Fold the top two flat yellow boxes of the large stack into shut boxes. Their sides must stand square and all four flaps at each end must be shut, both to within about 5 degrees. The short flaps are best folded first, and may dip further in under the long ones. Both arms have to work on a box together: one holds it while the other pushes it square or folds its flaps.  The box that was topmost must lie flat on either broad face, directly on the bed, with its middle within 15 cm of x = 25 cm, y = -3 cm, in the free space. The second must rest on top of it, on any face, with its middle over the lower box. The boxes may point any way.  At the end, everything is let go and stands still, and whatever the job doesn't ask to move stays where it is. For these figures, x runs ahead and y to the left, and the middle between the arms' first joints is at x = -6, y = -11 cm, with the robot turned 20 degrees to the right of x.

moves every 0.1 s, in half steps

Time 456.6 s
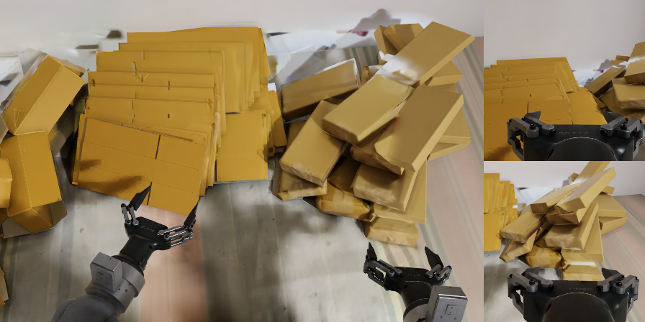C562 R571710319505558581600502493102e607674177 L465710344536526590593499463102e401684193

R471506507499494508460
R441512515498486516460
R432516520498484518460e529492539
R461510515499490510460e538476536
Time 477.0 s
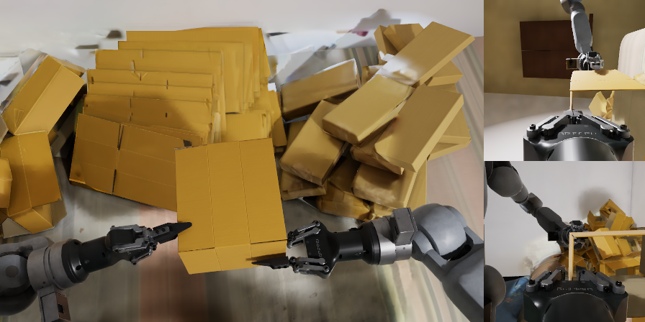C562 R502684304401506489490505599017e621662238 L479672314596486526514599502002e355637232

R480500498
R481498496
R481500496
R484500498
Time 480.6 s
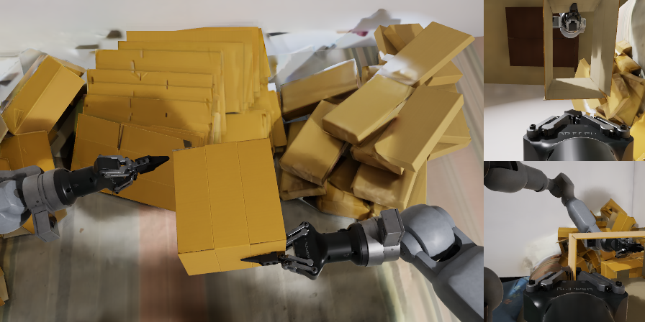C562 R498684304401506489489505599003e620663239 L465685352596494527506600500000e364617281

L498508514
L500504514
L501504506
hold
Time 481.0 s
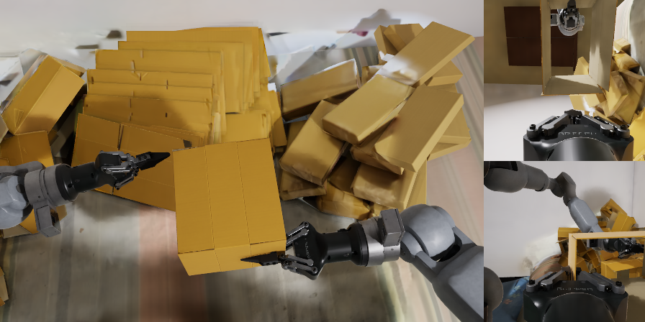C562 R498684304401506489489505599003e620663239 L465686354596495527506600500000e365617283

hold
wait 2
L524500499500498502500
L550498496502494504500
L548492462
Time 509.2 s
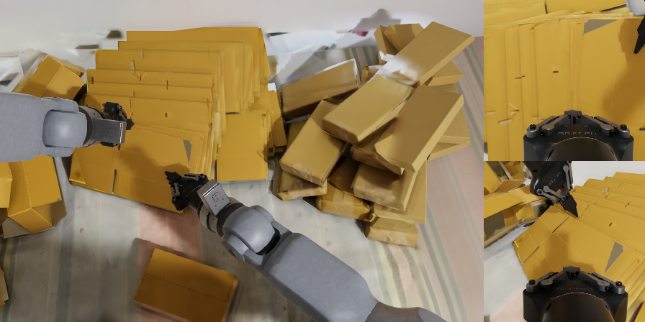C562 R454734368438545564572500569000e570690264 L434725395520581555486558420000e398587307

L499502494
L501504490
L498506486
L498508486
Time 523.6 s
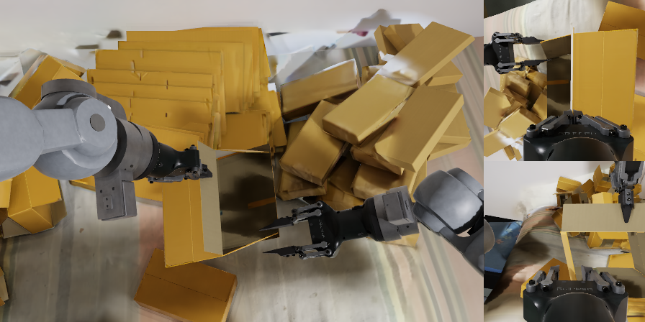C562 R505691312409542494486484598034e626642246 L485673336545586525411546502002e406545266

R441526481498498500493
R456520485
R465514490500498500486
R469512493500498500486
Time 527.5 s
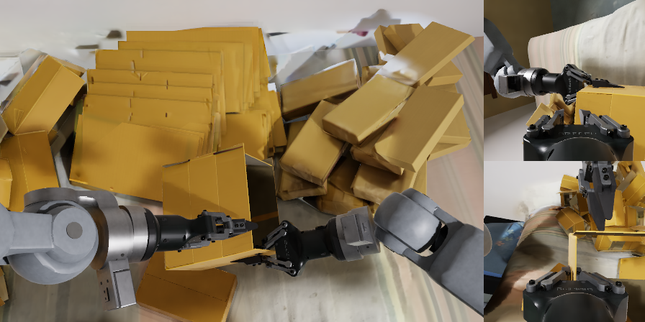C562 R493697307409541493485485598003e623648249 L501672313578558524440580502026e386560269

R504488496493502511498 L456474521497498470500
R508490497493502511498 L454462534501496476500
R510494497493502509498 L450476538498498480475
R508492499493502511498 L445484545500498482475
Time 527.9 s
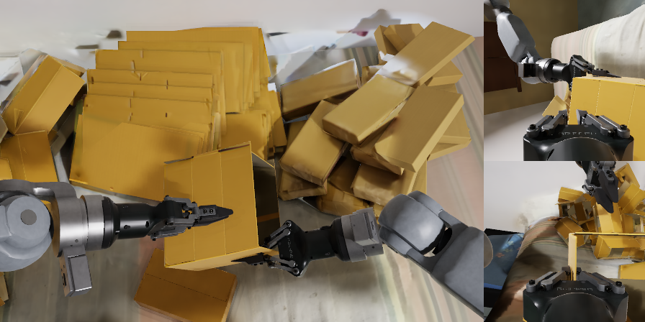C562 R494694306406533492487488598003e623649248 L492667318587543524455589501008e377566262

R508492497493500511498 L438486553500496484485
R508498499495500507498 L458492533499498490500
R506494499497502506498 L458496539501498488500e477528497
R506492497495502509498 L454496541500500484500e470542503
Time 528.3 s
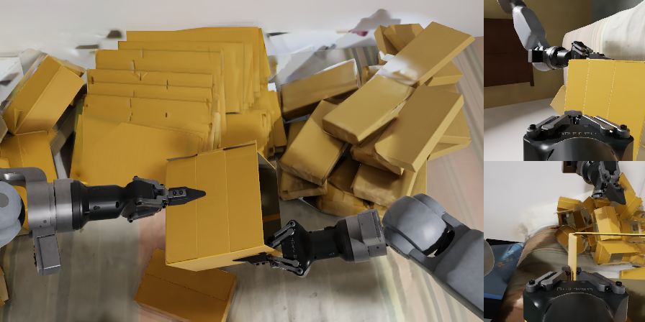C562 R494692306404528491488490599003e623650247 L484665324590535524463593501000e373569260

R508492497493502511498 L442500555500498484500
R508496499495502509498 L460498541501498488500
R508496497495500507498 L463510543499498488500
R508492497493500509498 L461516547500500484500
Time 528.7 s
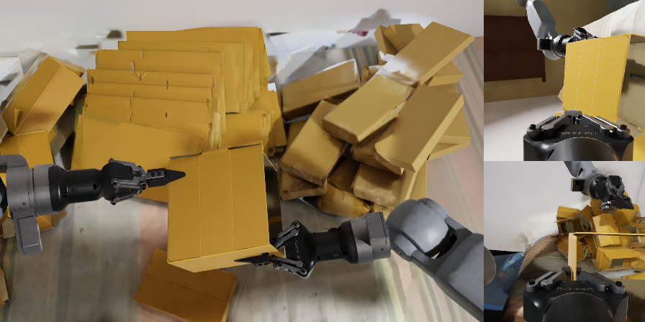C562 R495690305402520491489494599003e623651246 L475665334594524524475597501000e367580263

R506492499493502511498 L453522562500498484500
R506496497497502506498 L467514542499498490500
R506496497495500507498 L477524543501498490500
R506490497493500511498 L485536546500500484500
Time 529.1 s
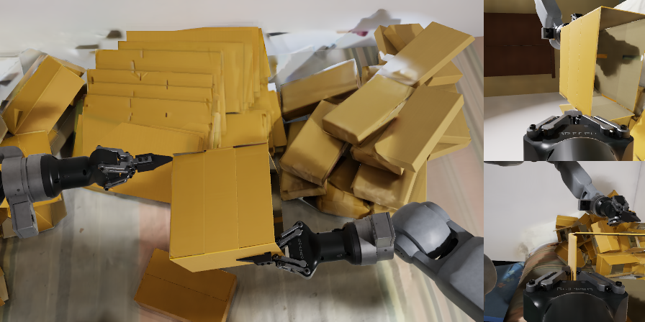C562 R496688305401513491490497599003e623653245 L469670343596515524485599501000e361596265

R506494497493502511498 L480546553500498482500
R504496498497502506498 L483530542501498488500
R506496497496500504498 L492528533499498492500
R506494497497500506498 L501526526501498492500
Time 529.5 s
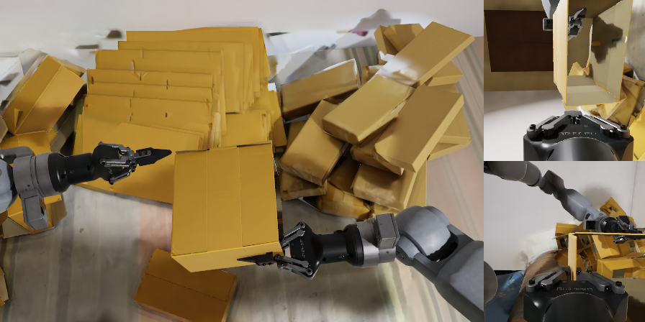C562 R496687305401508491491499600003e623654244 L467677350597508524492600500000e356619263

R506498499496502504498 L503526522501498490500
R504500498496500504498 L500518520501500492500e506586485
R504498498 L500514518501500494500
R502500500498500502498 L500510514501498494500
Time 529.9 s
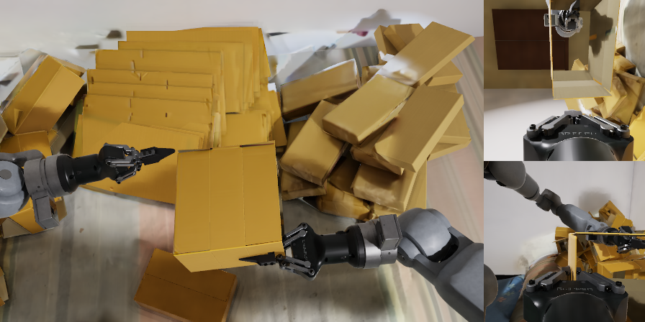C562 R497686305401505491491500600003e623654244 L468682354597502525498600501000e357639260

R502498498 L501510510
R502498498498500502498 L501512508500500496500
R502498498 L501510508e505512511
R502500498498500504498 L501512508500500496500e506506515
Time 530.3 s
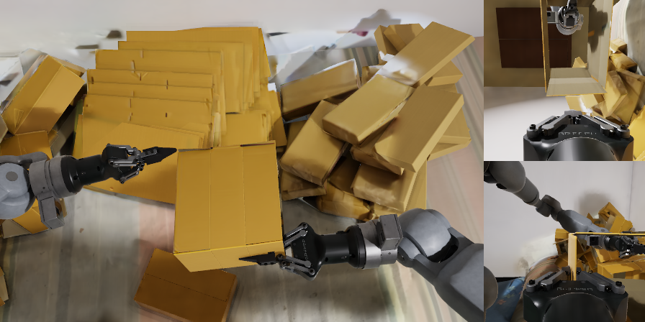C562 R497685304400504491491501600003e623655243 L468684355597499526501600500000e359643260

L501508506
L500504502
hold
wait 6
L526508495498498496500
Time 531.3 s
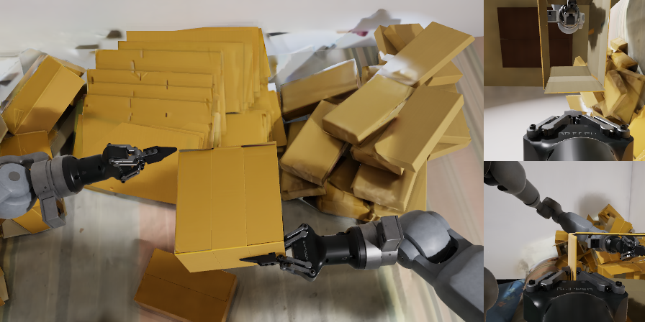C562 R497686304400502491491501600003e622655243 L469686356596498526502600500000e359644261

L551514490495494491500
L548508458497498492500
L528500432
L518496431e482438498
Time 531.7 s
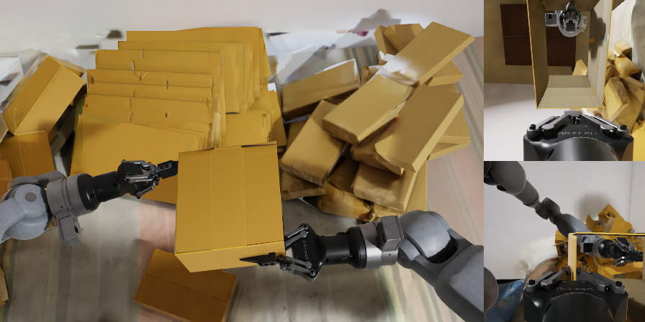C562 R497686304400502491491501600003e622655243 L475687348596496528505600500000e359644260

L537494437e490462501
L554496445
L540496463
L536494482
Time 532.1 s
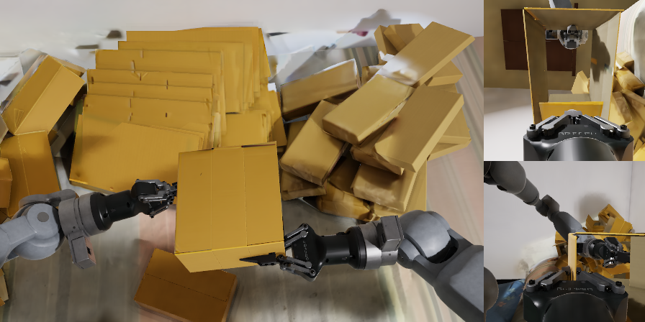C562 R497686304400502491491501600003e622655243 L483687340596496528505600499000e358641260

L546498495
L536492496
L516492498
L482498482
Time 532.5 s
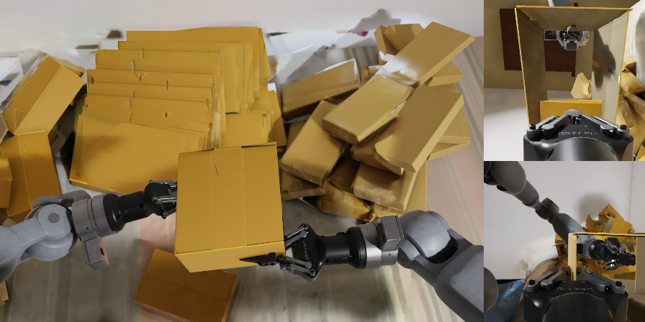C562 R497686304400502491491501600003e622655243 L488686339596496527505600499000e359645260

L457500461
L448506450
L468506463
L483506454
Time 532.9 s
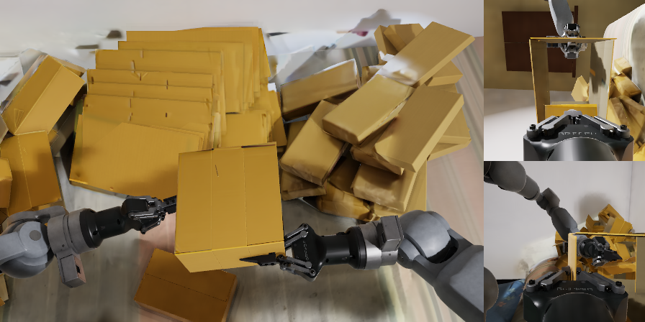C562 R497686304400502491491501600003e622655243 L479686331596495528505600500000e356629261

L487502437
L489504423
L494502446
L494502446
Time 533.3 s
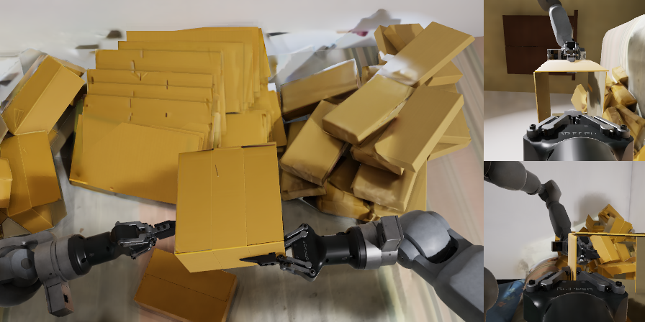C562 R497686304400502491491501600003e622655243 L476686320596495528505600500000e357618264

L488500435
L487502423
L492500449
L492500449
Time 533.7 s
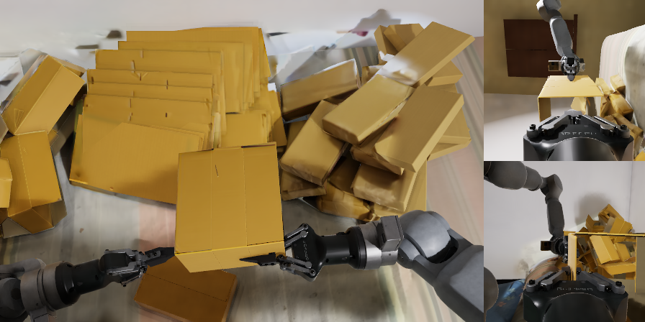C562 R497686304400502491491501600003e622655243 L473686308596495528505600500000e358611268

L487500437
L485502425
L492500449
L526500485
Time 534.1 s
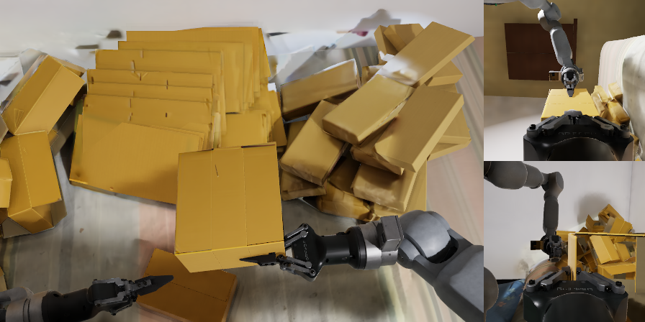C562 R497686304400502491491501600003e622655243 L471687297596496528504600499000e360608269

L557496508
L543490537
L515490561
L498500557
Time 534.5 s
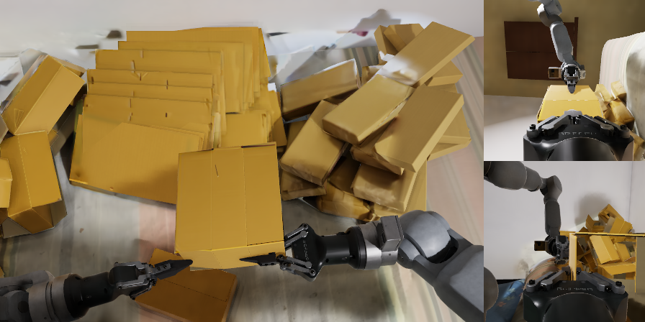C562 R497686304400502491491501600003e622655243 L478686305596495527505600499000e358613266

L516500551
L536500554
L524494537
L527494521
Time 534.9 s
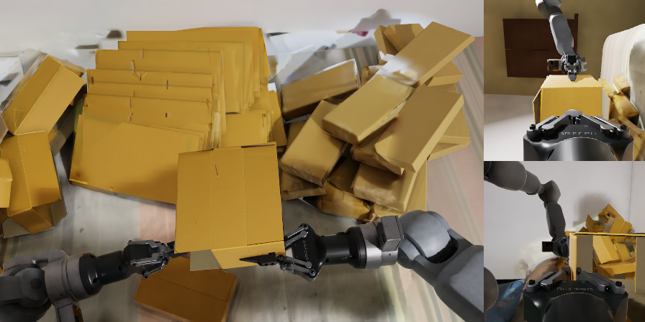C562 R497686304400502491491501600003e622655243 L483686313596496527505600499000e356620263

L542500517
L531492510
L514492502
L465474490
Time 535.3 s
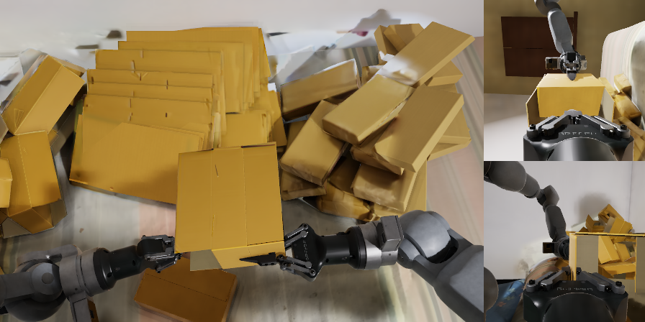C562 R497686304400502491491501600003e622655243 L486685314596495528506600499000e357622263

L423448477
L429448474
L449448474e550372549
L455444475e552390534
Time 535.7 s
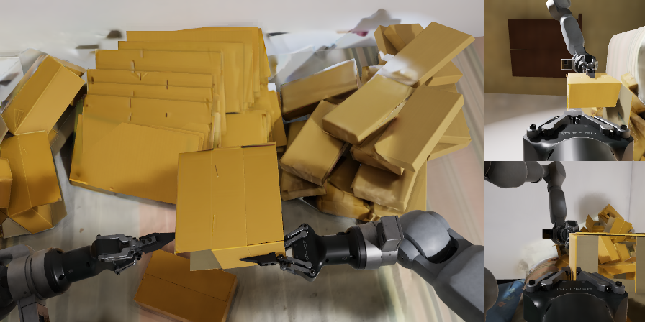C562 R497686304400502491491501600003e622655243 L472673310596495527506600500000e364595272

L457446475
L505470491
L553496504
L546526501e461568480
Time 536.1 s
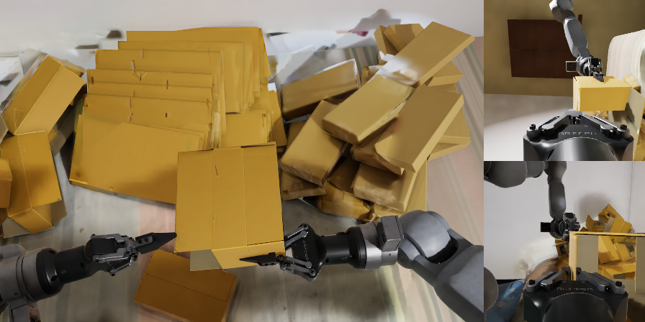C562 R497685304400502491491501600003e622655243 L473668309596496528504600499000e368587274

L522554497e455592477
L506546503
L521542506
L541548505
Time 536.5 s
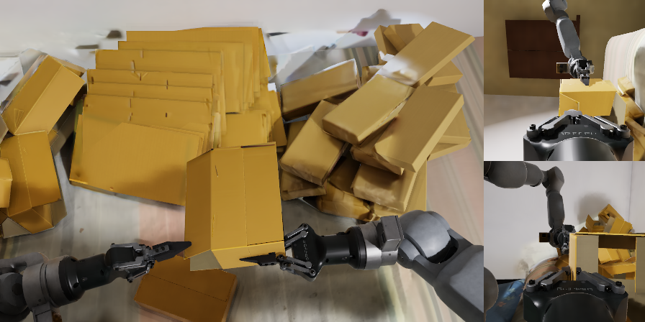C562 R497686304400502491491501600003e622655243 L479679308596496527505600499000e360604269

L527528505
L527510507
L541508505
L532500502
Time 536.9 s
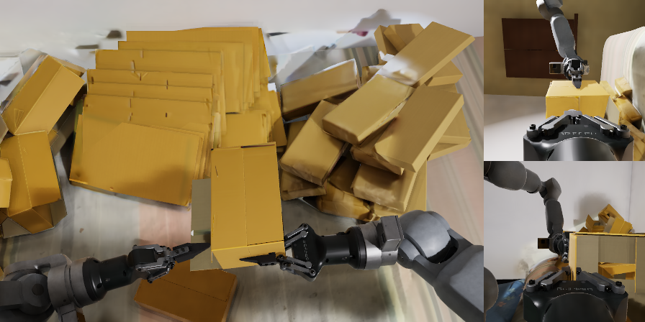C562 R497686304400502491491501600003e622655243 L485683310596496528504600499000e357616265

L516492500
L482512498
L457530497
L441552499
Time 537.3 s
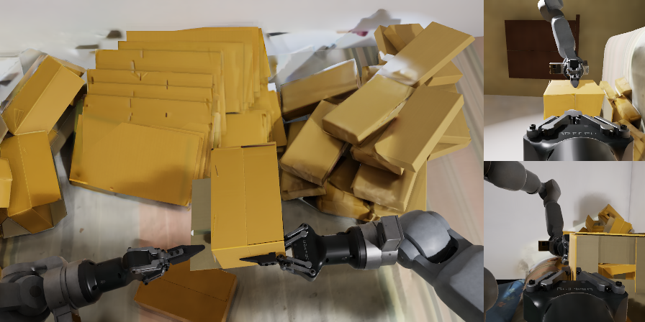C562 R497685304400502491491501600003e622655243 L481686309596494527506600500000e357618264

L458538501
L472548501
L478560501
L479554506
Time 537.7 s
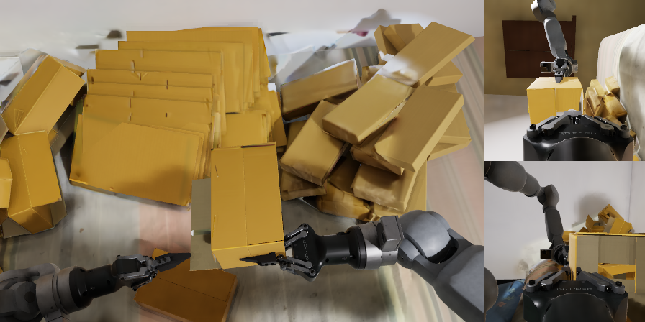C562 R497685304400502491491501600003e622655243 L476695309596495527506600499000e356625261

L479554506
L476562505
L479552506
L515520510
